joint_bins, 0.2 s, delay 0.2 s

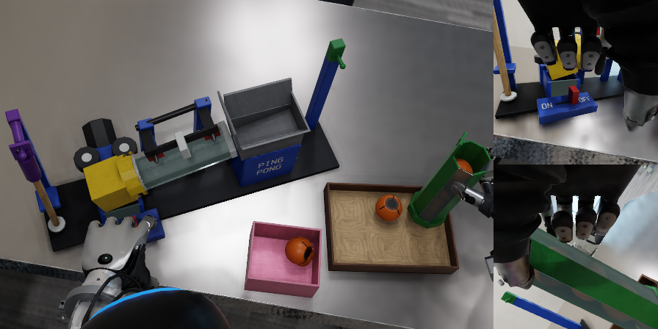R joints 8 -49 -39 35 33 -23 31, 221 -444 164, 76 65 -2, -65 76 1, 46, tips 8 -73 140, 8 -138 137, 15 -88 86, 26 -93 78, 38 -100 70. L joints -42 31 -52 -34 67 52 -46, 269 -23 79, -4 -42 -91, 96 -25 7, 64, tips -2 65 132, -2 151 131, 11 95 81, 26 99 78, 41 103 69. Camera 2 12 865, 40 -24 -89, -34 -94 9

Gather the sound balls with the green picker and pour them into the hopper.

125 128 129 134 127 125 129 0 128 128 128 128 128 128 128 128 128 128 128 128 128 128 128 128 128 128 128 128 128 128 185 128 128 128 128 128 128 128 128 128 128 128 128 128 128 128
